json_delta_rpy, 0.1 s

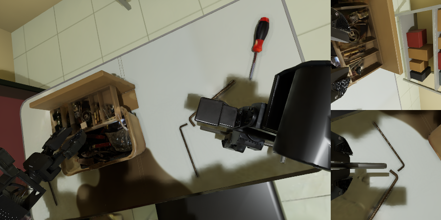R 260 -210 105, 6 42 -90, 87 -47 -16, 13. L 382 224 210, 68 -35 -65, -37 -92 12, 46. Camera 230 -273 727, 22 34 -92, -23 -89 -38

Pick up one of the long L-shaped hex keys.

{"right": {"position": {"x": 7.4, "y": 7.2, "z": 8.2}, "rotation": {"roll": 1.0, "pitch": 1.7, "yaw": -7.3}, "grip": 0.00}, "left": {"position": {"x": -1.1, "y": -17.1, "z": 6.5}, "rotation": {"roll": -0.7, "pitch": 1.5, "yaw": -0.7}}}
